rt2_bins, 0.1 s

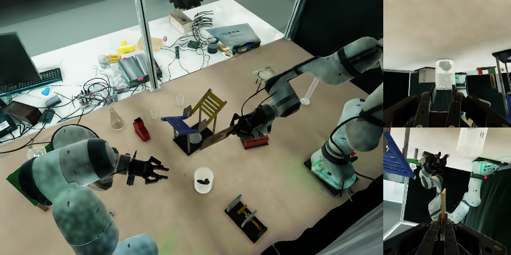R 261 -53 312, -1 100 0, -98 -2 -20, 5. L 317 241 109, -50 -80 -34, 84 -54 4, 36. Camera -189 381 1154, 52 -29 -80, -49 -87 0

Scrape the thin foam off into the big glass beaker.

0 129 127 132 128 141 128 254 132 136 134 122 127 133 152
